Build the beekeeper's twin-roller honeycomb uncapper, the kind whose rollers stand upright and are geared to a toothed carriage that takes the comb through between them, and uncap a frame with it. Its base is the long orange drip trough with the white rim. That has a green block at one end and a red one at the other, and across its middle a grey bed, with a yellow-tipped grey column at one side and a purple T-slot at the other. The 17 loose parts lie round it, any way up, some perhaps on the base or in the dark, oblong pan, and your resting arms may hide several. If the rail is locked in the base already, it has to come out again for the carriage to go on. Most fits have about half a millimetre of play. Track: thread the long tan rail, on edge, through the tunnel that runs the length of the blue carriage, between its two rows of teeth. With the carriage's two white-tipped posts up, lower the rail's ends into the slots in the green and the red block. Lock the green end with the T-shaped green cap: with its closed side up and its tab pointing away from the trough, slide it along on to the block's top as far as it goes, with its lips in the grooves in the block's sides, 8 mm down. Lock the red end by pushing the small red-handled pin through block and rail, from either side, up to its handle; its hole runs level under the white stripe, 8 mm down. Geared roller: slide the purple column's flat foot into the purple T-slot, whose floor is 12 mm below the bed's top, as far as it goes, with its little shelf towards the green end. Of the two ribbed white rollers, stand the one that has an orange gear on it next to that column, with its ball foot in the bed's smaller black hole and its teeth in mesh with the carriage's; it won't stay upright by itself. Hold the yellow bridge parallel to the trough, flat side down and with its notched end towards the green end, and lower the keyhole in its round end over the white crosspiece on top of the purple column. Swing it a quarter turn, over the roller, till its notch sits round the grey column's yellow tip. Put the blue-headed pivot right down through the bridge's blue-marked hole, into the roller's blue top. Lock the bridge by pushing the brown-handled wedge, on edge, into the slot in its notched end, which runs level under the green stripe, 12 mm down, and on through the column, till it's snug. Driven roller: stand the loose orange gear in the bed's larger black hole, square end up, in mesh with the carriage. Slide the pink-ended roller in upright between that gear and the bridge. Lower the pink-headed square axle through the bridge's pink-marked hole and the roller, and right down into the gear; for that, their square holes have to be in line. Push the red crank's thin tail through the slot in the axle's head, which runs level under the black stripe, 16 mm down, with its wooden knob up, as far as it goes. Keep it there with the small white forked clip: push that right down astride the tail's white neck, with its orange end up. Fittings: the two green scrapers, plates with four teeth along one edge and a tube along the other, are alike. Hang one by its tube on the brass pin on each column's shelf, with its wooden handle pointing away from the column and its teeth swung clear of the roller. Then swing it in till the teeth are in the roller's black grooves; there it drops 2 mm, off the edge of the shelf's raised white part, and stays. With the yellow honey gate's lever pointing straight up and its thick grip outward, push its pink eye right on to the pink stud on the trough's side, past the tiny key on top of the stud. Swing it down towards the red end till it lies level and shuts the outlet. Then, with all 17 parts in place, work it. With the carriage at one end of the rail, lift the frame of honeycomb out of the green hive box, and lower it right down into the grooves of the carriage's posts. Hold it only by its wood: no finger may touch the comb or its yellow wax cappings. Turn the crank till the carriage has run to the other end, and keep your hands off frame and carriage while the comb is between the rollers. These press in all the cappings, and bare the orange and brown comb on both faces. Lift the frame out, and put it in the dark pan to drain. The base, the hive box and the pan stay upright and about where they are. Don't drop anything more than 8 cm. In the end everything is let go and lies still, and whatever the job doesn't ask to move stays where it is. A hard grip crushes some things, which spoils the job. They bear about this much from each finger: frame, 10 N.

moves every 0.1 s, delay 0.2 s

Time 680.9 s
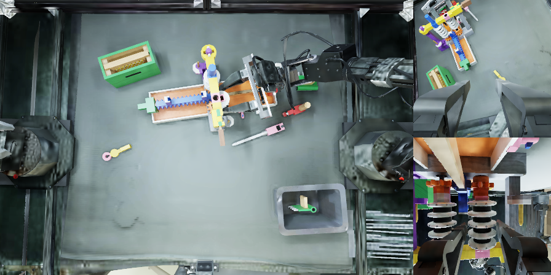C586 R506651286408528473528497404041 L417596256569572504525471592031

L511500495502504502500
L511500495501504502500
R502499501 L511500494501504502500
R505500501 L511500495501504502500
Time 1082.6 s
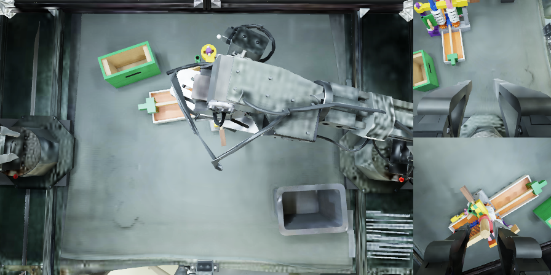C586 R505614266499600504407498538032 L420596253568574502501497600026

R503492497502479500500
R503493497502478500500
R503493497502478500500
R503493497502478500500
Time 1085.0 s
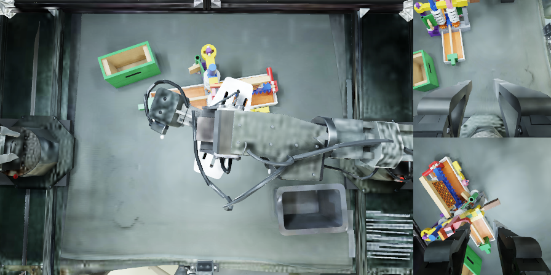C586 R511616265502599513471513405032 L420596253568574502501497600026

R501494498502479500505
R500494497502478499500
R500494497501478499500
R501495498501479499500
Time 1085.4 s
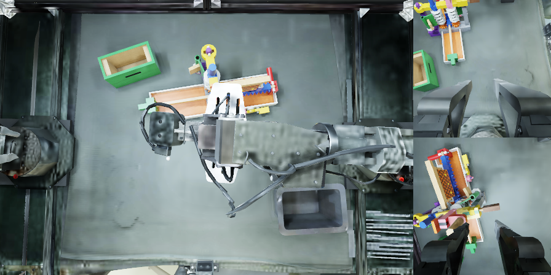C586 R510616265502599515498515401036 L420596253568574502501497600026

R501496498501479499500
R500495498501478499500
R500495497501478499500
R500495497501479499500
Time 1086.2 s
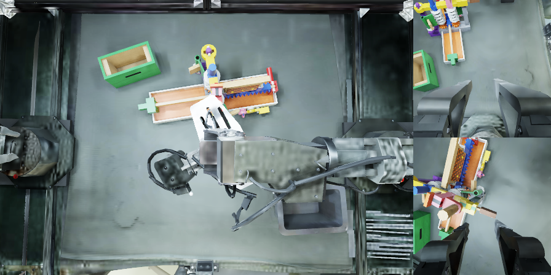C586 R509617264502598519551515415036 L420596253568574502501497600026

R500496497501479499500
R500496497501479499500
R500496497501479498500
R501496497502478498500
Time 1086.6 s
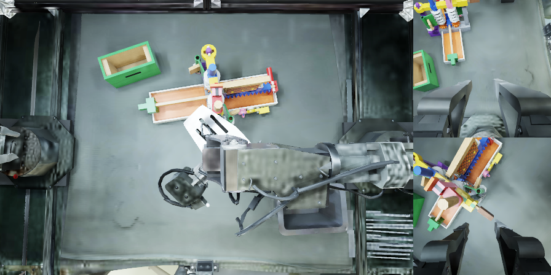C586 R508618263501598521573514433036 L420596253568574502501497600026

R501497497502478498500
R500497496501478498500
R500497496501479498500
R500498497501479498500
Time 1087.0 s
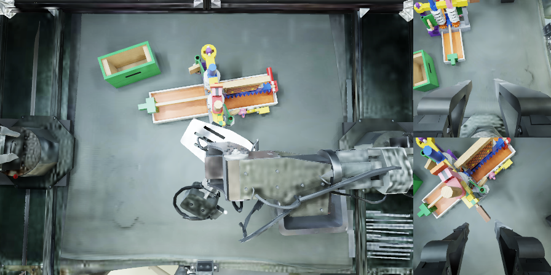C586 R507619262500597523589510455036 L420596253568574502501497600026

R500498497501479498500
R501498497501479497500
R501499497502478497500
R501500497502478497500
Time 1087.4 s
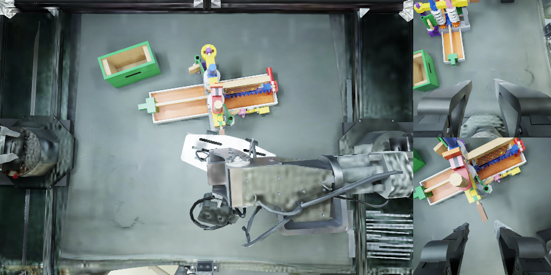C586 R506620261499597524598506480036 L420596253568574502501497600026

R500501497501478498500
R500504499501484498500
R500504500500489500500
R500504500500492500500
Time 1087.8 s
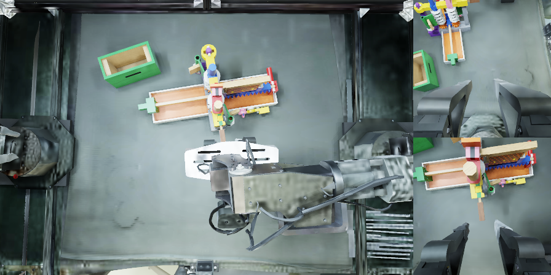C586 R506623259498597526600500506036 L420596253568574502501497600026

R500503501500493500500
R500502502500496501500
R500503502
R500503502
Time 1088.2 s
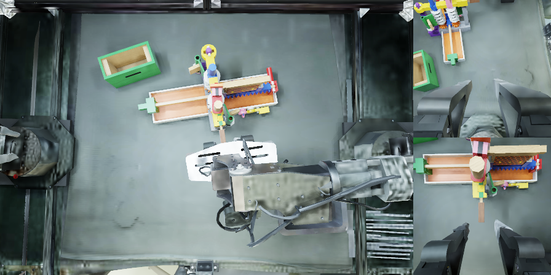C586 R505626259498596526599499513036 L420596253568574502501497600026

R500499502
R500497502
R500496502
R500495502
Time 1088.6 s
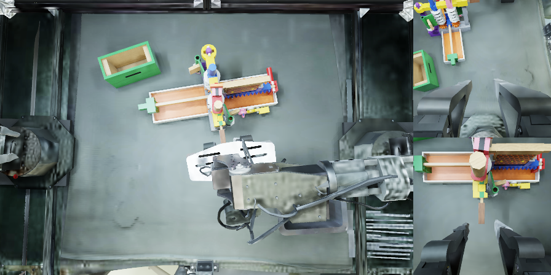C586 R505628259497596526599499514036 L420596253568574502501497600026

R500495502
R500495502
R500495502
R500495502
R500495502
R500496502
R500498502
hold
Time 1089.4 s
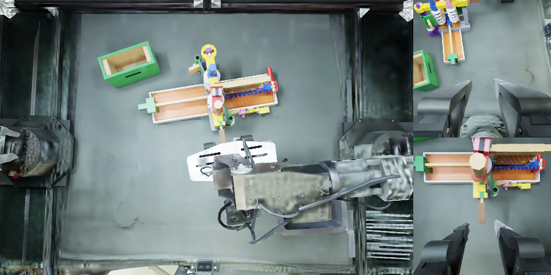C586 R505627259496596526599500514036 L420596253568574502501497600026

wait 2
R500502502
R500505503
R500506502
R500506502
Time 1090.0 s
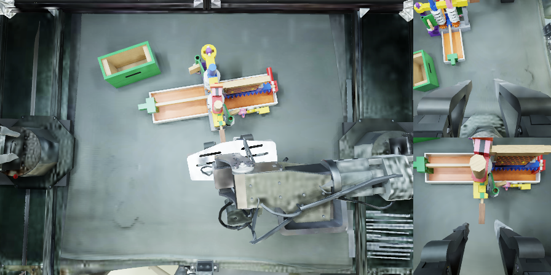C586 R505627260496596526599500514036 L420596253568574502501497600026

R499508502
R500507502
R500507503
R500508503
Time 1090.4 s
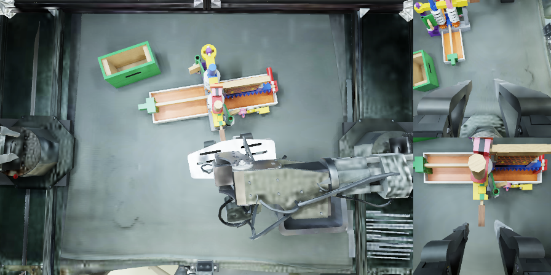C586 R505629260495596526599501515036 L420596253568574502501497600026

R500507503
R499508503
R499509503
R499509503
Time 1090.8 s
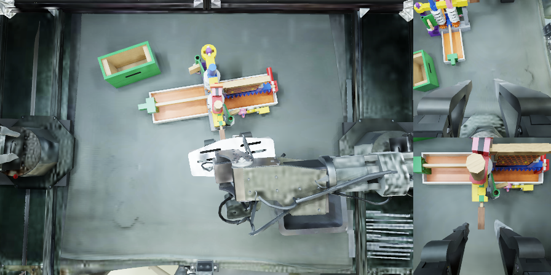C586 R505631261495596526599501515036 L420596253568574502501497600026

R500510503
R499511503
R500512503
R500513503
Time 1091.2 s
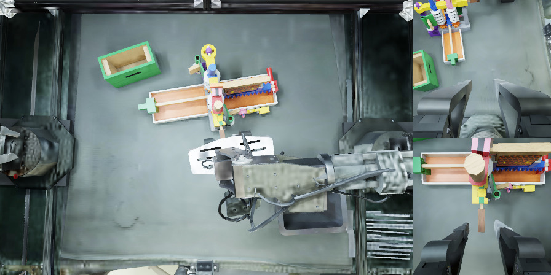C586 R505632262494596526599502515036 L420596253568574502501497600026

R500514502
R499513503
R500512503
R500510502
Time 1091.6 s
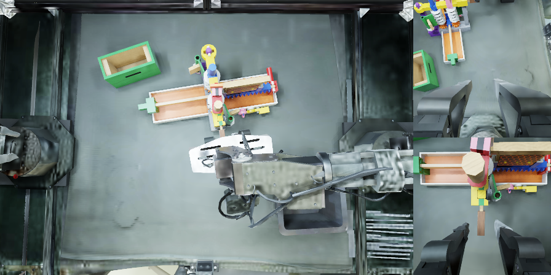C586 R505634262494596526599502515036 L420596253568574502501497600026

R500510502
R499510501
R500509502
R500508501
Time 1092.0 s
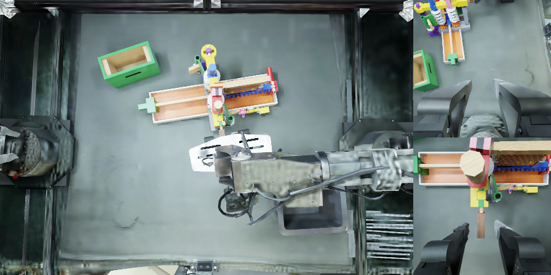C586 R505636263494596526599502515036 L420596253568574502501497600026

R500507501
R500507501
R500507501
R500507501
R500507501
R500505501
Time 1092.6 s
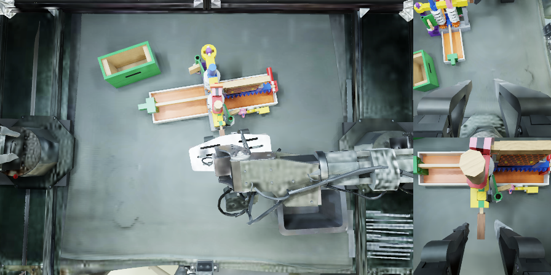C586 R505636263495596526599502515036 L420596253568574502501497600026

R500504500
R500504500
R500504500
R500504500
R500504500
R500504500
R500504500
R500503500
R500502500
